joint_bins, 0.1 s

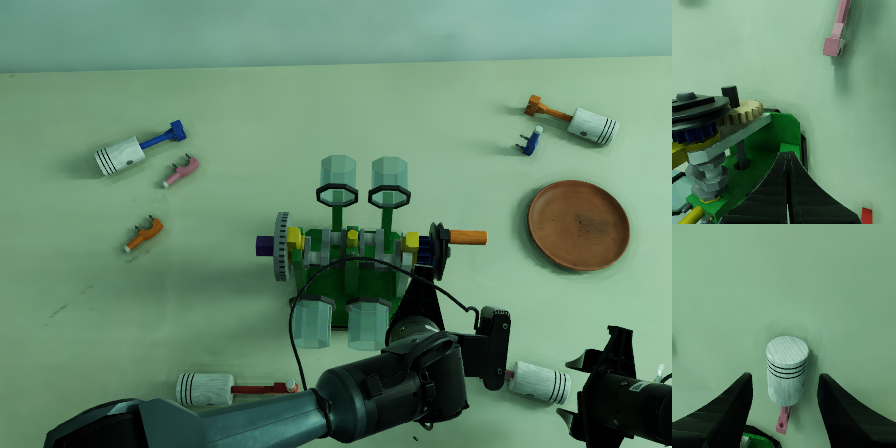R joints -5 64 -14 23 31 79, 170 -275 67, 33 18 -93, -92 28 -28, 51. L joints -69 114 -84 29 56 14, 234 -73 126, 45 -4 -89, -88 13 -45, 0. Camera 18 12 855, 44 0 -90, -2 -100 -1

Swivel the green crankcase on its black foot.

128 128 128 128 128 128 132 128 125 134 130 126 126 0
